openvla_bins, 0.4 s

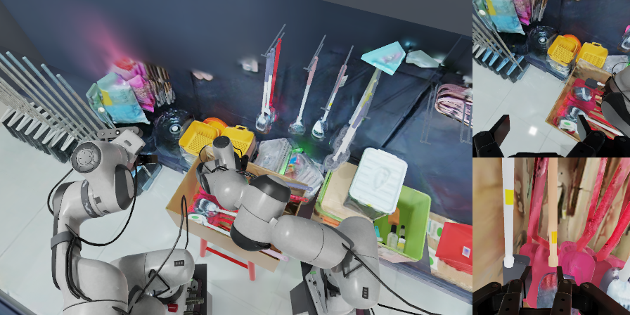R -30 105 1444, 9 48 87, -25 86 -45, 36. L -329 14 981, 1 4 100, 100 -10 -1, 88. Camera 1988, -2 -51 -86

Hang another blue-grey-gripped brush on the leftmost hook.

128 129 128 128 128 128 104 128 128 128 128 128 128 254
